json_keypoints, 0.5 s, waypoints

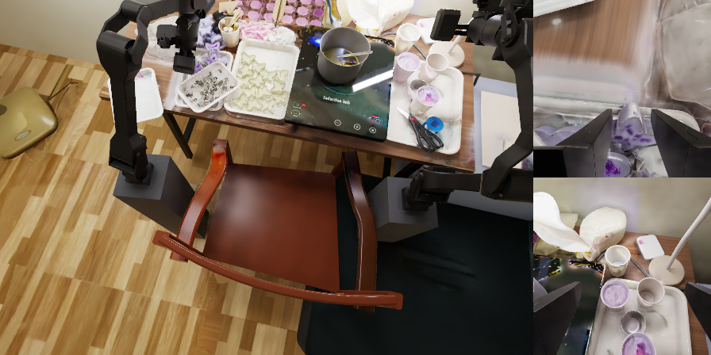R 351 -403 304, 78 -2 -62, 0 -100 2, 86. L 392 333 50, 5 31 -95, 99 8 8, 31. Camera -281 15 851, 34 2 -94, 10 -100 2
{"right": {"points": [256.9, -401.2, 378.3, 351.0, -350.2, 302.6, 350.8, -456.0, 305.1]}, "left": {"points": [385.9, 295.7, 164.3, 417.4, 334.6, 52.3, 366.7, 330.6, 48.2]}}

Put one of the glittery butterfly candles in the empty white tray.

{"right": {"points": [256.6, -401.2, 378.3, 350.8, -350.4, 302.5, 350.5, -456.2, 305.0]}, "left": {"points": [385.1, 295.5, 163.8, 407.2, 334.2, 51.2, 375.4, 331.9, 48.7]}}
